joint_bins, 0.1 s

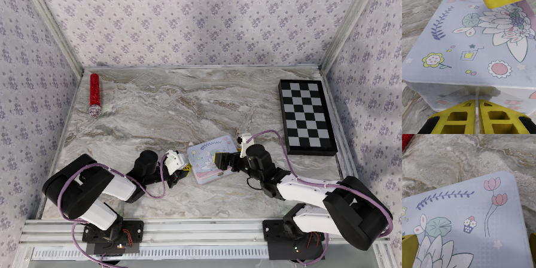R joints 39 70 16 25 -1 30, 257 -94 76, 66 56 -50, 36 -82 -44, 93. L joints -39 88 10 52 26 12, 214 52 51, 38 -84 -40, -91 -41 0, 0. Camera -175 0 952, 51 1 -86, 0 -100 -1

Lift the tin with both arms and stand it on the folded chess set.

128 128 128 128 128 128 251 128 127 128 127 128 128 3
